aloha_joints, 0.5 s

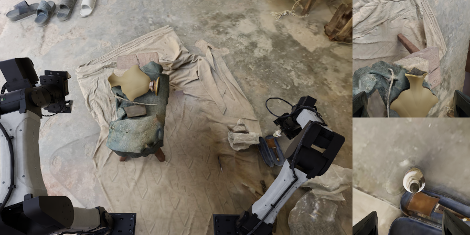R joints -32 141 98 -35 3 24, 416 -521 111, 15 -15 -98, -83 -56 -4, 61. L joints 19 93 97 -54 12 -72, 416 360 456, 65 1 -76, 76 -6 65, 82. Camera 56 -10 1031, 41 1 -91, 1 -100 0
[0.334, 1.629, 1.686, -0.939, 0.203, -1.257, 0.83, -0.557, 2.459, 1.715, -0.617, 0.053, 0.416, 0.63]

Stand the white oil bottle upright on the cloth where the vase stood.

[0.334, 1.629, 1.686, -0.939, 0.203, -1.257, 0.84, -0.549, 2.480, 1.757, -0.680, 0.096, 0.472, 0.63]
